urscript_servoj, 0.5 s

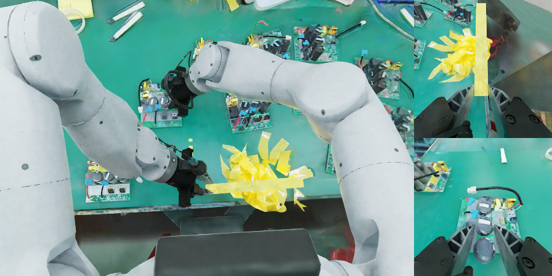R joints -21 -86 -32 -47 64 4 33, 439 120 46, 0 61 -79, 100 0 0, 30. L joints 167 85 -99 -114 -88 -29 -4, 180 11 96, -23 -62 -75, -97 6 24, 26. Camera 95 19 898, 26 -1 -97, -5 -100 0
servoj([-0.3669, -1.5026, -0.5608, -0.8131, 1.1236, 0.0662, 0.5820]) # right
rq_move(162) # right
servoj([2.9122, 1.4906, -1.7196, -1.9890, -1.5376, -0.5036, -0.0783]) # left
rq_move(176) # left

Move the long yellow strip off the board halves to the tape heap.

rq_move(255) # right
servoj([2.9483, 1.8639, -1.6207, -1.9851, -1.8171, -0.5792, 0.1274]) # left
rq_move(192) # left
